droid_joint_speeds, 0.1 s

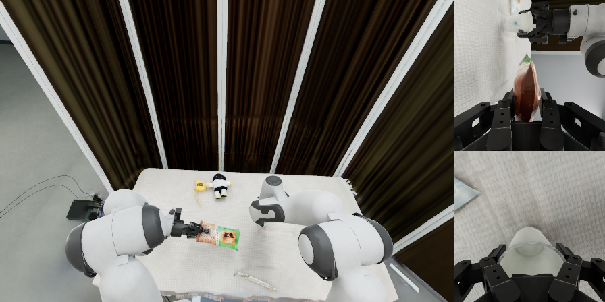R joints 2 19 11 -130 -8 147 83, 519 -129 76, -2 -2 -100, -95 32 1, 65. L joints 25 17 -3 -143 -65 94 26, 381 160 159, 0 -98 -20, 0 -20 98, 28. Camera -45 60 1150, 70 3 -72, 6 -100 3

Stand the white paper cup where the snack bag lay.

[-0.01, 0.07, -0.02, 0.02, 0.00, 0.06, -0.05, 0.24, -0.04, 0.00, -0.04, -0.02, -0.07, 0.04, 0.01, 0.67]
